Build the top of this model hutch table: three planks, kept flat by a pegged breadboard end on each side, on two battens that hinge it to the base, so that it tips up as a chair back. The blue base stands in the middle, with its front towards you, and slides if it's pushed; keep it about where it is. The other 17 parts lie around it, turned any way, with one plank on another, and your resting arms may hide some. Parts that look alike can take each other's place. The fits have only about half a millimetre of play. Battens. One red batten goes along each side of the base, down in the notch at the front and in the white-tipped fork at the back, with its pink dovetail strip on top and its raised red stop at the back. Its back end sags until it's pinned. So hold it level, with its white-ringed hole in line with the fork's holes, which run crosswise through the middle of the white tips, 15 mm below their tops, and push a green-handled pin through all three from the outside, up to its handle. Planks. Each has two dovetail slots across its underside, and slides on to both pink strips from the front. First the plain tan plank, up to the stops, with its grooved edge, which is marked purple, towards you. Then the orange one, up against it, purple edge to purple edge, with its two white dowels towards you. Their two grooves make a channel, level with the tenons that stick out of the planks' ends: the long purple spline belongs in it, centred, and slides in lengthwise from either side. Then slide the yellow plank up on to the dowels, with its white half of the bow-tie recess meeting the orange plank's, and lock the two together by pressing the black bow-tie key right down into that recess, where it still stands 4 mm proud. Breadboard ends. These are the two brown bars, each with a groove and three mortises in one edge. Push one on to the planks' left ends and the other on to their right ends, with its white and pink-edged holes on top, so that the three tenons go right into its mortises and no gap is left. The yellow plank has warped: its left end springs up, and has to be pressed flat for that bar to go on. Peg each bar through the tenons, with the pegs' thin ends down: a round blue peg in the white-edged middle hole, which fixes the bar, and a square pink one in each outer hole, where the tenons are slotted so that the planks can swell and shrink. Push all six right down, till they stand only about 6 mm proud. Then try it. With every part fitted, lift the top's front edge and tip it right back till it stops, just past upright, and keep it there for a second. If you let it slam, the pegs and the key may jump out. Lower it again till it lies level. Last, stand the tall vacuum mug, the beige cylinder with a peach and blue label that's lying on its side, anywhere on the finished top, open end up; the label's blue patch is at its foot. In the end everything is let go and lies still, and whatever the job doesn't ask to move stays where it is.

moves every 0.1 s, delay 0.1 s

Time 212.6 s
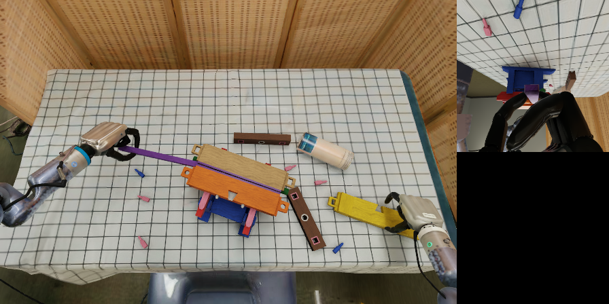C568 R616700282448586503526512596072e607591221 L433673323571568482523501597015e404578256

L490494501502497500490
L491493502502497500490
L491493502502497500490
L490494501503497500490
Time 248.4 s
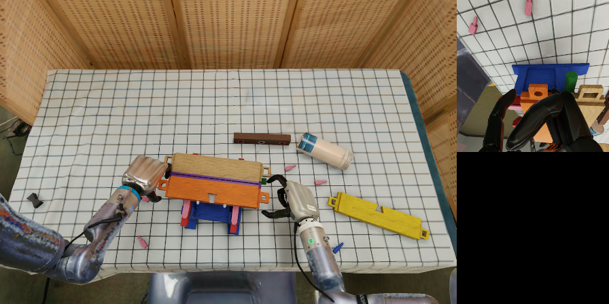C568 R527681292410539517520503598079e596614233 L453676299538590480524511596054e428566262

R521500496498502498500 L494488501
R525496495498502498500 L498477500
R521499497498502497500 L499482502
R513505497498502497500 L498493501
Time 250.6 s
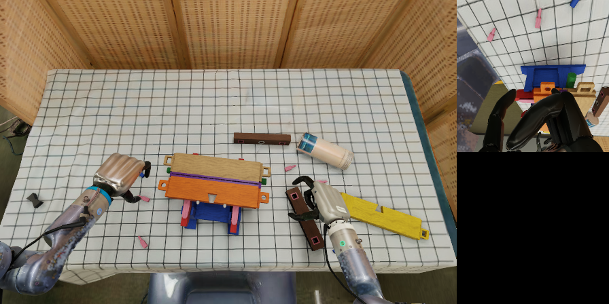C568 R547680290414549517522505597079e604599228 L440666295540590482523509597054e415558255

R533508496497499493500 L463496492502498498500
R533508495497499493500 L462496492
R522506496498500495500 L473497495
R523506496498500495500 L473498494502499499500
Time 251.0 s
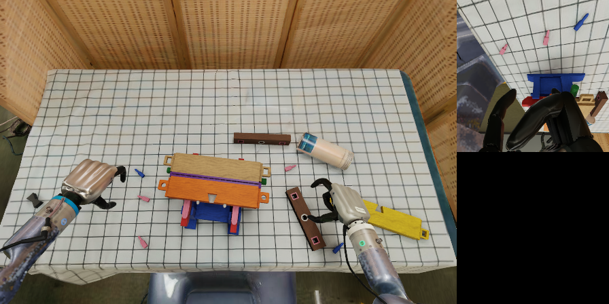C568 R558682289418556515522507597079e606593225 L428665292543589485521507598054e405557250

R527507496497499494500 L470498492502499498500e477502483
R535508496497500493500 L460498490502498499500
R522505497498500495500 L474497494
R523506496498499495500 L473497494502499500500
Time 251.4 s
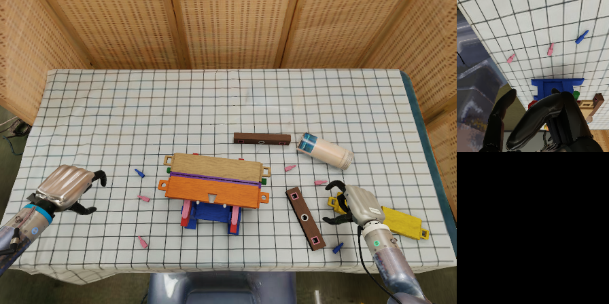C568 R570685287424563513523508597079e606589224 L415664289545588487520504598054e397558243

R528507496498499495500 L470496493
R536508495497500493500 L461497490502498500500
R523506496498500495500 L475498494
R522506497498499495500 L475498493501499499500
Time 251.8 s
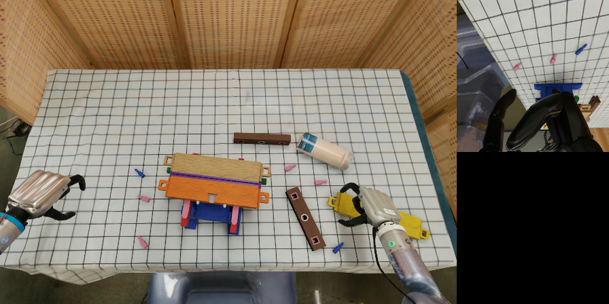C568 R581687286429569511524509597079e607587222 L403663285546588490518502598054e393559238

R527507496497499494500 L471497492502500498500
R535508495497500492500 L461498490502499500500
R523505496498500495500 L476499493
R523506496498500496500 L491500497
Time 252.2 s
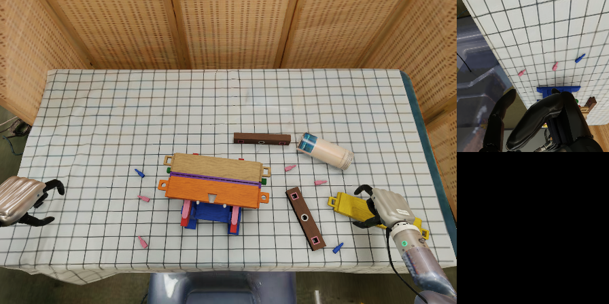C568 R591690285434575509524510597079e607585222 L393662283548587492517499599054e389560236

R529508496497499494500
R537509494496500492500
R533509495497500493500
R528508496498500494500
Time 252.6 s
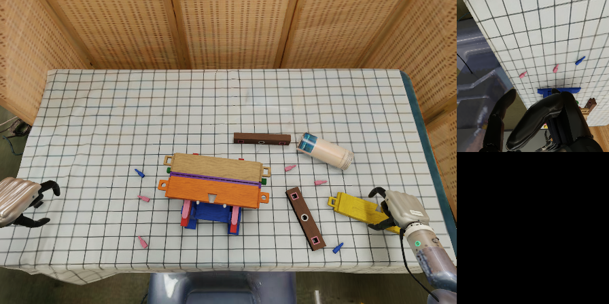C568 R603693284441580506525511596079e607585221 L392662282548587492517499598054e389561235

R521509496497499496500
R516508496497499497500
R514506497498499497500
R506504498
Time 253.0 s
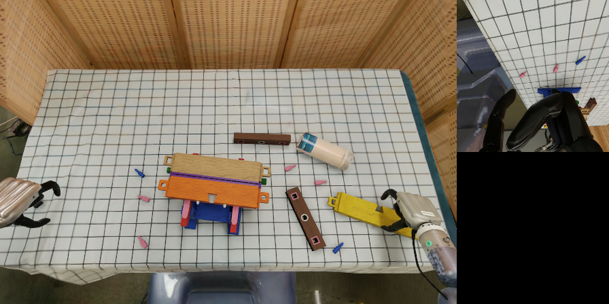C568 R612695283446584504525512596079e607587221 L392662282548587492517499598054e389561235

R504505498
R503507498499500499500
R505508498
R504507498
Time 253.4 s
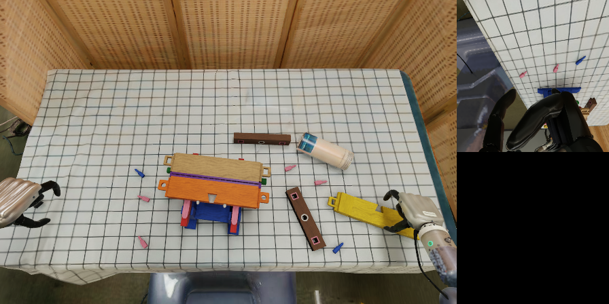C568 R614697283447585503526512596079e607588221 L392662282548587492517499598054e389561235

R504507498
R504508497499500499500
R502506498
R501503499
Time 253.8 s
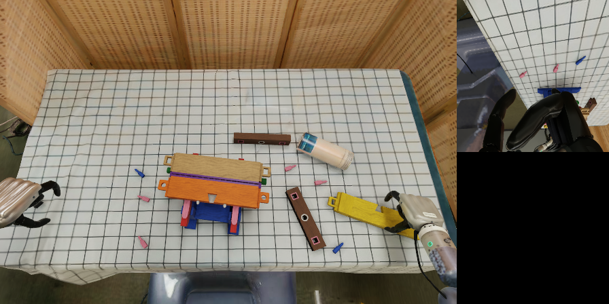C568 R616699283448585503526512596079e607590221 L392662282548587492517499598054e389561235

hold
R499501499
R498501499
R498502499
R499501499
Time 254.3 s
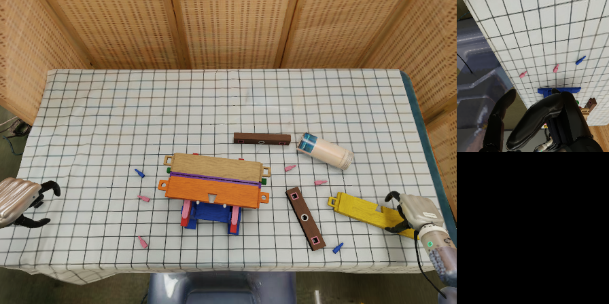C568 R616700283448585503526512596079e607591221 L392662282548587492517499598054e389561235

hold
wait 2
R500505500
R500510500500499500500
R500511500
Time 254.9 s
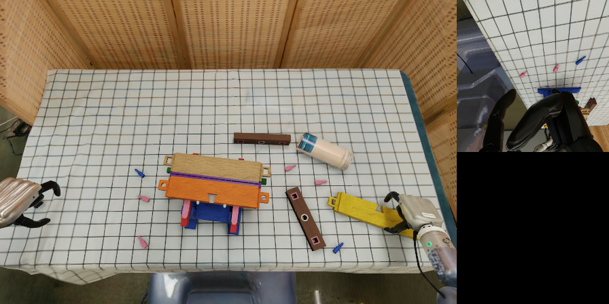C568 R616702283448585503525512596079e607592221 L392662282548587492517499598054e389561235

R501509499
R501506499
R500506499
R500507500
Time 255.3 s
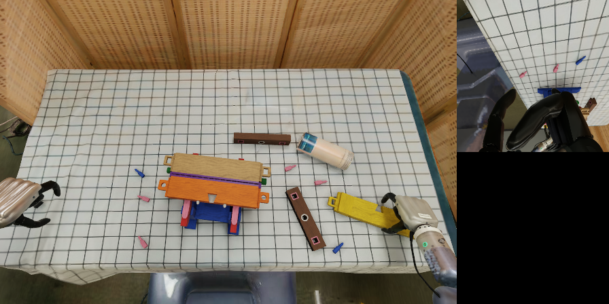C568 R616704283448585502525513596079e607595221 L392662282548587492517499598054e389561235

R500506499
R500505499
R501505500
R500503500
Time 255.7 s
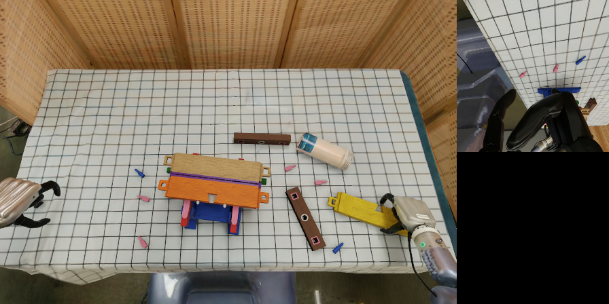C568 R616706283448585502525513596079e607597222 L392662282548587492517499598054e389561235

hold
hold
hold
R500501499500499500468
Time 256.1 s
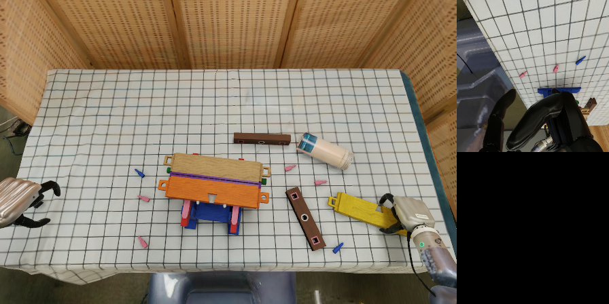C568 R616707283448585502525512596079e607598222 L392662282548587492517499598055e389561235

R500501499500499500468
R501500500500500499488
R501500500500500499488
R500500500500500500488
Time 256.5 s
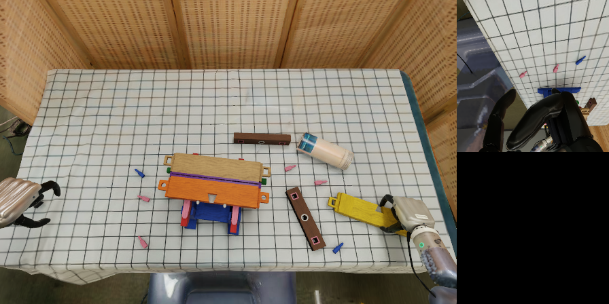C568 R616707282448586502524512596063e607598221 L392662282548587492517499598055e389561235

hold
hold
hold
R500490501 L489509504501493498507
R500479501 L477519507501485497507
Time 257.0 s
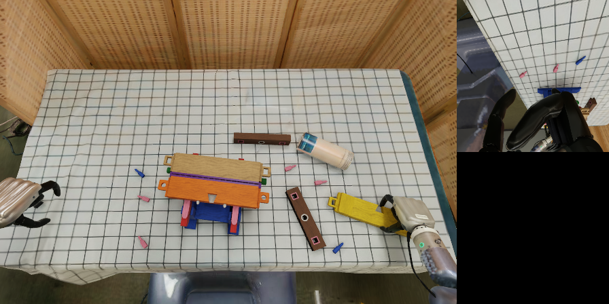C568 R616706282448586502524513596063e607597221 L391662283549587493516499599055e389562235

R501480504 L481517504500488498505
R495477510502500501490 L484515503500490498500
R488470514 L481516506501487498500
R488467517503500501490 L480518505500487498500
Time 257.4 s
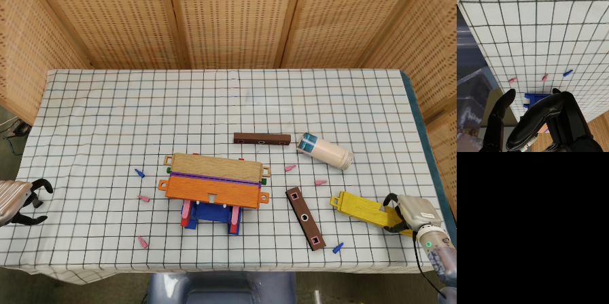C568 R615699283448585501524513596063e607590222 L383668285552585504498497600057e386568235

R484472519504500502490 L482517504500488497500
R479476520504500503490 L481517505500488498500
R476474524505499503490 L480518504500488498500
R485482518504500502490 L489512503500493498500
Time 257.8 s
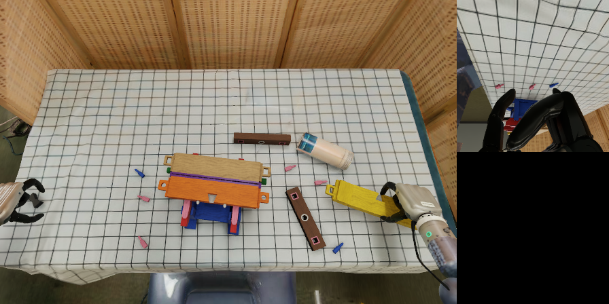C568 R608689289445584504524511597063e606582224 L375675287553584514480496598057e385575236

R485483517503500502490 L488512503500492498500
R480480518503500502490 L484514505501489498500
R473475523504499503490 L481517505500487498500
R483483516503500502490 L489511503500492499500
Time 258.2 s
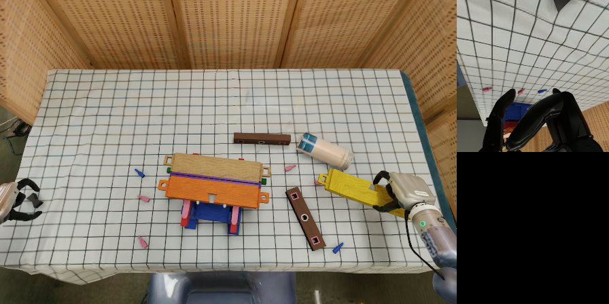C568 R600682295443582506523509597063e604577226 L369680289553582522466496594057e384580236

R483484515503500502490 L489510504500492498500
R478481516503500503490 L484514505501490498500
R472476521504499503490 L481517506501488498500
R483483515503499501490 L489512503500492498500
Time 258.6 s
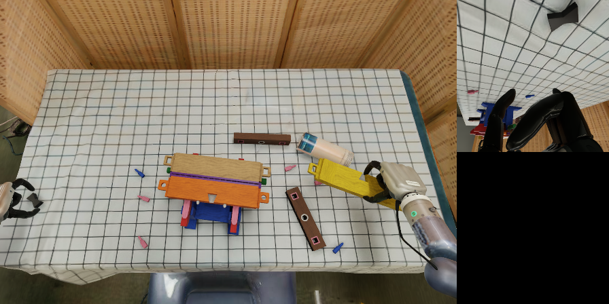C568 R592676300440580508522507597063e602573229 L363685291551580530454496589057e384585237

R482484514503499502490 L489511503500492498500
R477481515502500503490 L483514504500489498500
R470477519503499503490 L481518505500487498500
R481484513503500502490 L490511503500493498500
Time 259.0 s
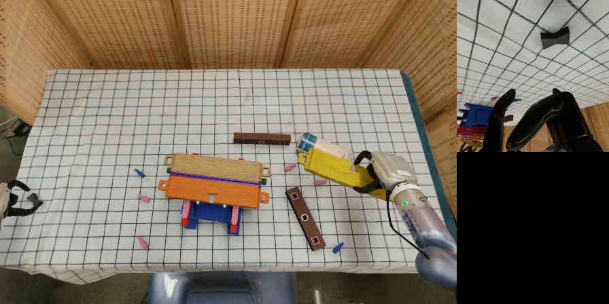C568 R583670305438578509521506598063e599570232 L356690293548579538441497581057e385590237

R481485510502500502490 L490512503500493498500
R475482512502500502490 L483515505500489498500
R467478515503499503490 L481519505500487498500
R480485510502499503490 L490512503500493498500
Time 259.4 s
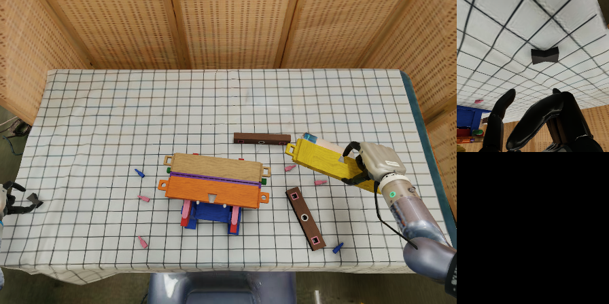C568 R574665309435575510521505598063e596566235 L350695295544577545431498572057e386595238

R480485509 L495512502500496499500
R474483509501500502490 L492515501500495499500
R465479511502499504490 L492520500500494499500
R480487508 L496513499500497499500
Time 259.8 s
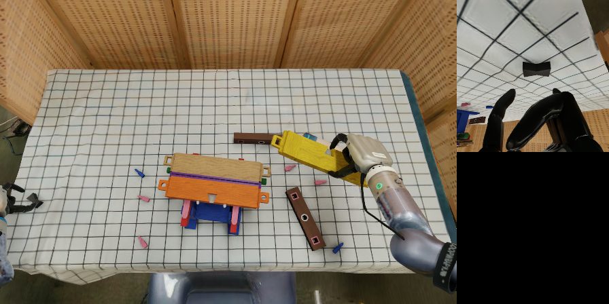C568 R563659312432572510520505598063e592562238 L346701296541576550424499565057e388601238

R479487506 L500505499
R472485505501499502490
R463482505501498503490
R479488505
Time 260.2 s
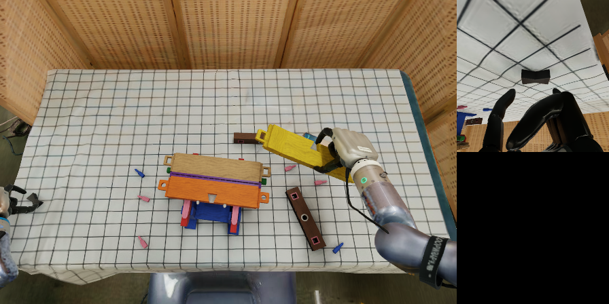C568 R554655313430571509519506598063e588560240 L346703296542576550424499565057e388604238

R477489503501499502490
R472489500500499502490
R461487499499498502490
R475491500
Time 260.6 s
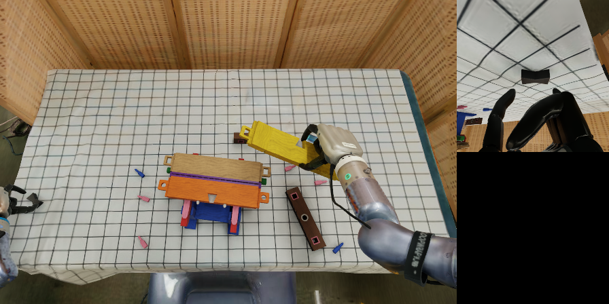C568 R544651313429569508517507598063e583557243 L346703296542576550424499565057e388604238

R475492498500499501490
R471493495500499501490
R460491493499497502490
R476493496
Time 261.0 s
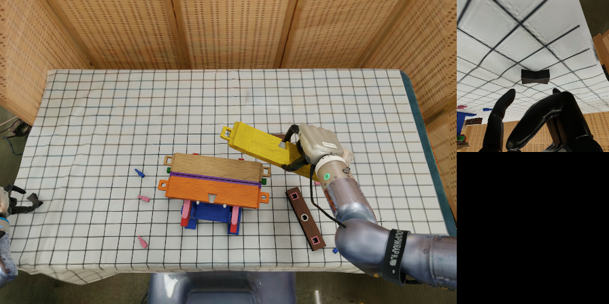C568 R531649310427568505515509598063e576555247 L346703296542576550424499565057e388603238

R477495494
R473497489499500500490
R462497485498497500490
R477497492
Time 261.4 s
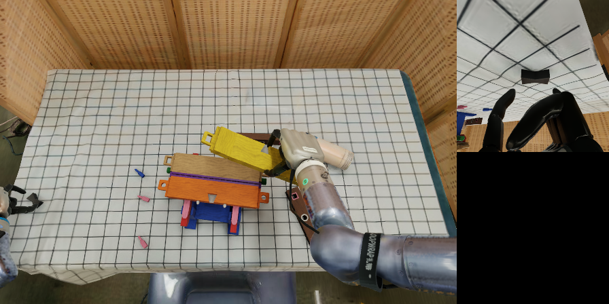C568 R522648307427568503515511598063e570555250 L346703296542576550424499565057e388603238

R479499490500498499490
R476502485499499498490
R466503479498497499490
R479501488
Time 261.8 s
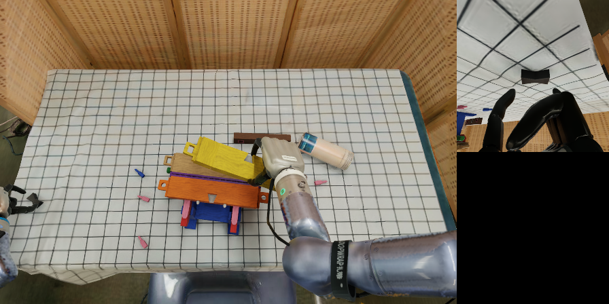C568 R511649300428570499512514598063e561555253 L346703296542576550424499565057e388603238

R482503487500498498490
R480506481499499497490
R472508474498497497490
R483504485
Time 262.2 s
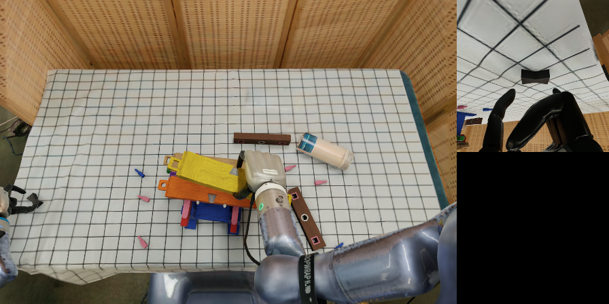C568 R504651294430572497511515598063e552557256 L346703296542576550424499565057e388603238

R486506484500498497490
R485510478500498496490
R478513471499496495490
R487506484500498497490
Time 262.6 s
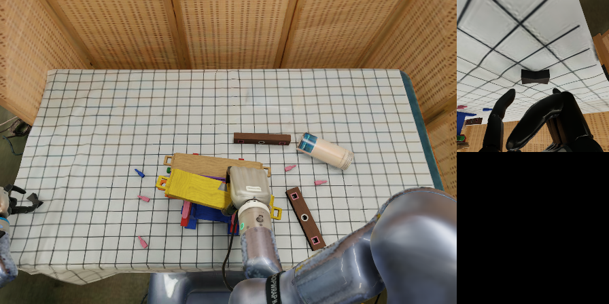C568 R497656284435576493508516598063e539561258 L346703296542576550424499565057e388603238

R489507484501498497490
R489512479501498494490
R484518470500496493490
R487518474502497493490
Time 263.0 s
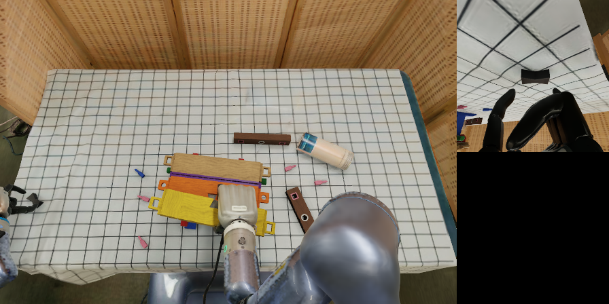C568 R493661277440579491507516598063e528566257 L346703296542576550424499565058e388603238

R492519477502497493490
R494516481502497494490
R495512485502498495490
R497506491502499497490
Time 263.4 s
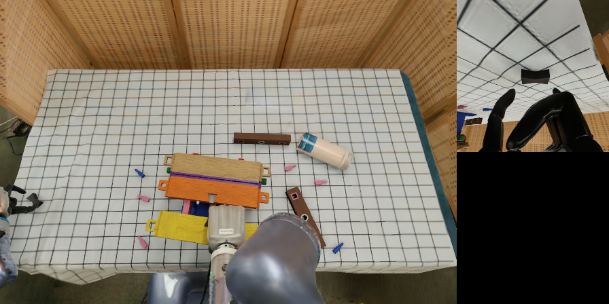C568 R490668268447585490504514599063e513574254 L346703296542576550424499565058e388603238

R498507497
R499508501
R499509502
R500508502500499499490
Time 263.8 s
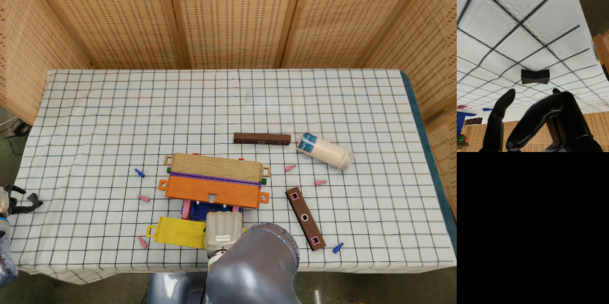C568 R490672266449586491504513599063e509578252 L346703296542576550424499565058e388603238

R499507501
R499506502
R499504501
R500504501
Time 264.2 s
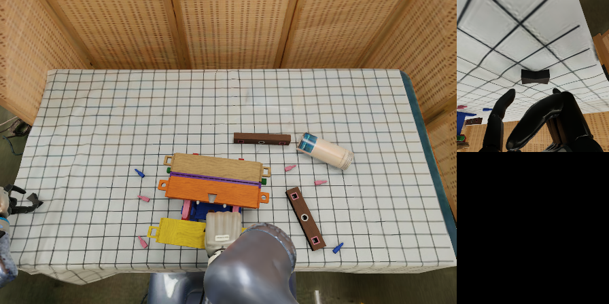C568 R490675266450586490503513599063e509581252 L346703296542576550424499565058e388603238

R500505501
R500504501
R501503499
R501503499
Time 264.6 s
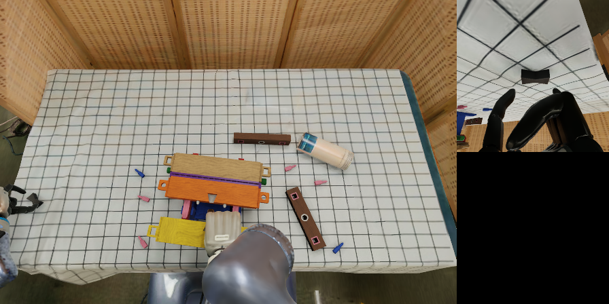C568 R489675266450586491503512599063e509582252 L346703296542576550424499565058e388603238

R501503499
R501503499
R501503499
R501503499
R501503499
R501503499
R501503499
R501503499
R501503499
R501503499
R498500500
R494498501
R495499503
R496500505
R497500507
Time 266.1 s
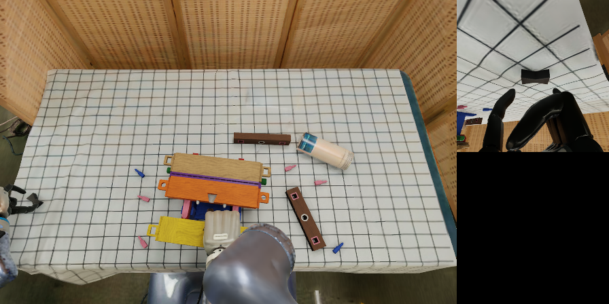C568 R489675267451587491503513599063e509581252 L346703296542576550424499565058e388603238

R497500507
R500500506
R500500506
R501500504
